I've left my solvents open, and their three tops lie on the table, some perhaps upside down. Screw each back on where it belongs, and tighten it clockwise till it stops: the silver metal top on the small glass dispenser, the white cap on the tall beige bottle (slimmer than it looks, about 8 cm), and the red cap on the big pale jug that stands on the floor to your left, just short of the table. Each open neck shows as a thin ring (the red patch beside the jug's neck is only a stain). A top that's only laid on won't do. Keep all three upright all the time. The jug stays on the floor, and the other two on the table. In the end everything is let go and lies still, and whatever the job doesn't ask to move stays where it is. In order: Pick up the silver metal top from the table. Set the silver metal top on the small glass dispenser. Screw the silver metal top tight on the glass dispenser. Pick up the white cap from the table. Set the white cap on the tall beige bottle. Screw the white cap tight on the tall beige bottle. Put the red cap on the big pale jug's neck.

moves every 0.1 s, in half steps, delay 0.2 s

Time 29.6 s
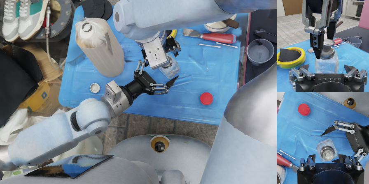C572 R474691306501600502405501470062e532551280 L475706305568546557565498424093e342656222

R471430481497530510500e536478470 L423462454502502502500
R454454472495544516500 L411458451
R446486461489556521500 L403460451504502502500e417398446
R438504463487566523500 L401462451e423386448
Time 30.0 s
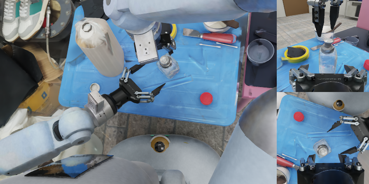C572 R468678302493600499401493491062e537547275 L460699296568546557565499424093e331644216

R436522461485568523500 L402468455502502500500
R432528462483566523500e535566518 L406470459
R432534464479564521500e537584522 L408474463
R428536466477564523500 L412474465
